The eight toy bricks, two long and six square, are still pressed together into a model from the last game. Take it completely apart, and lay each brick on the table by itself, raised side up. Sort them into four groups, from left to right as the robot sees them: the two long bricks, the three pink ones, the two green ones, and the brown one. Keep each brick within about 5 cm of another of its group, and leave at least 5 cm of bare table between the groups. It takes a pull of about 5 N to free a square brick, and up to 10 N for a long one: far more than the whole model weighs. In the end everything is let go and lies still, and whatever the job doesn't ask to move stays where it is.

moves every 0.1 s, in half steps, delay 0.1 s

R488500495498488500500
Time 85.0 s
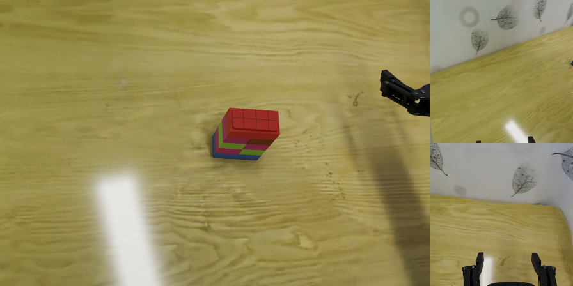C565 R599644339483558580597496523071e627636215 L444644275524559577595502468071e481615162

R475500489496476500500
R465500486492464495500
R456500482490454495500
R454496481493450493500
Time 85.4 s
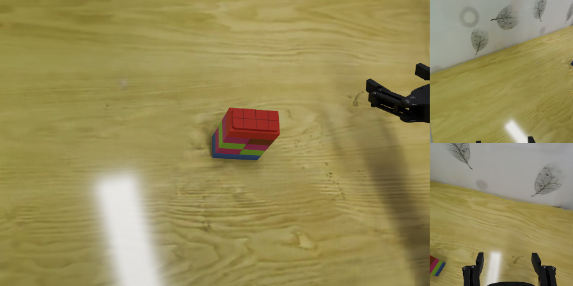C565 R590644335463562570588499547071e639632221 L444644275524559577595502468071e481615162

R455498484493448491500
R453498483493448491500e587434571
R455498484495448489500
R457498484495448487500
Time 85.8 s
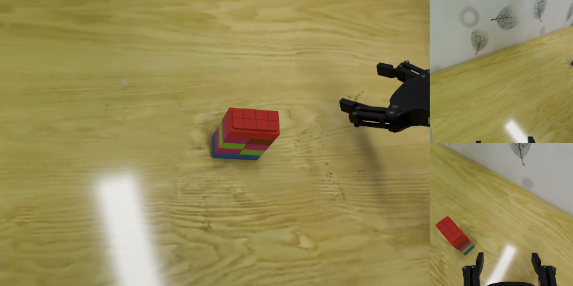C565 R578644330443567548563499577071e654621233 L444644275524559577595502468071e481615162

R455498484495448487500
R453494487497450488500
R453494487497450490500
R451494487499448490500
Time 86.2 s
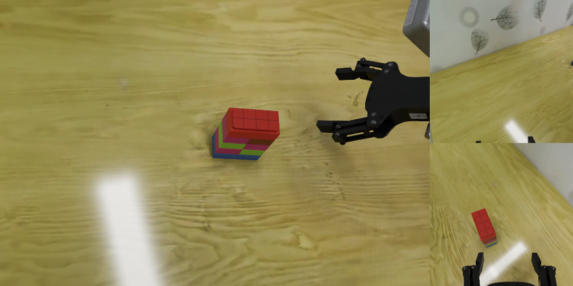C565 R569644325435572524534500594071e659612247 L444644275524559577595502468071e481615162

R453494489501450490500
R457492492501460492500
R466492495501470494500
R480494500500484496500e493474533
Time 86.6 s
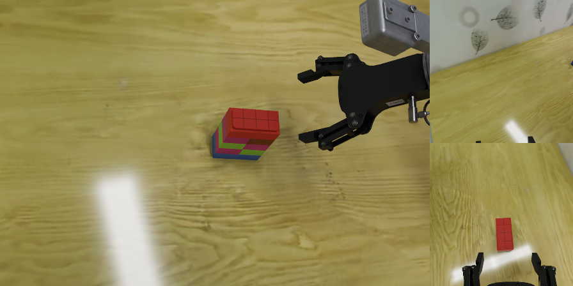C565 R560644321436577500499500600071e654605261 L444644275524559577595502468071e481615162

R492496503e503480514
R504500504
R504502502
R504502502
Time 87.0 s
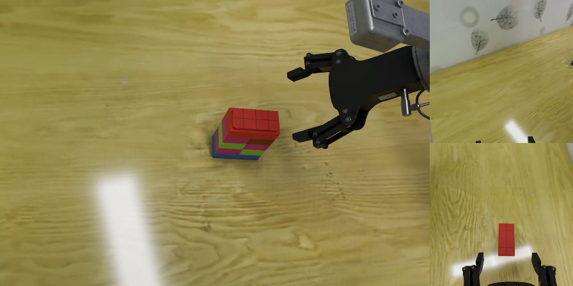C565 R559643321436577499497500600071e653603265 L444644275524559577595502468071e481615162

R504502502
hold
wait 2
R490520499500500500477
R478540500500500500477
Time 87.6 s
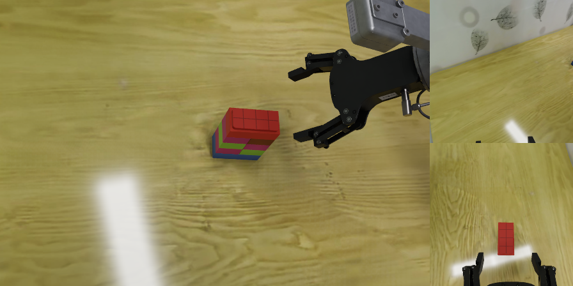C565 R559644322437577500498499600062e653604265 L444644275524559577595502468070e481615162

R467550493500498502486
R463548492e483510506
R467542493e485506509
R470536495
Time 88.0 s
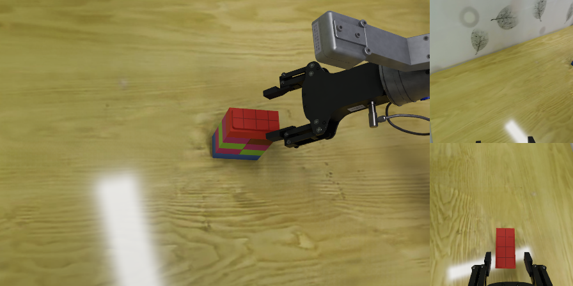C565 R553654322436577500497498600048e650606265 L444644275524559577595502468070e481615162

R480518496
R489506493
R496500498
R496500498
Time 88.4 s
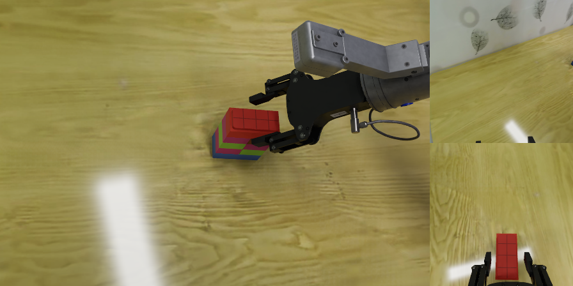C565 R551656322436577499497498600048e649607266 L444644275524559577595502468070e481615162

R496500498
R496500498
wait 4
R498500500498500500460
R496500498498500500460
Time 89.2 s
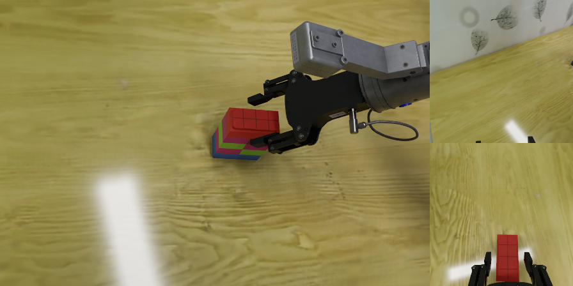C565 R550657321436577499497499600035e648607266 L444644275524559577595502468070e480615162

R496498500500502500465 L524506516506506499500e487482487
R498498500500500500469 L547512531511510495500e487482489
R488488501500508500469 L582528544515520491500
R477476506500518500469 L602528562521524488500
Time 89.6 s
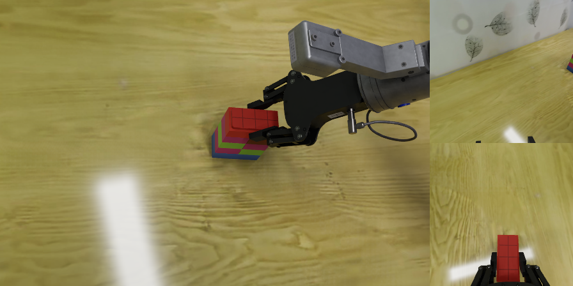C565 R550656322437577501501499600031e647609266 L452646281532553579592503461070e479615162

R455480508500532502490 L611530571524524484500
R442492512500544502490 L611528571524526484500e490530539
R433498503500544502490 L611528571522526482500e483532549
R431496503500544502490 L613530572522526482500
